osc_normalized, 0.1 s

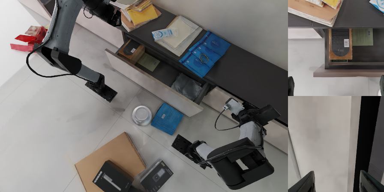R 343 -424 238, 68 -1 -74, 74 -1 68, 51. L 269 370 461, 48 0 -88, 1 -100 0, 98. Camera -103 -79 959, 26 18 -95, 57 -82 0

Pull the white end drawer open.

[0.009, 0.003, -0.002, 0.001, -0.005, -0.003, -0.02, 0.000, 0.000, 0.000, 0.000, 0.000, 0.000, -1.00]
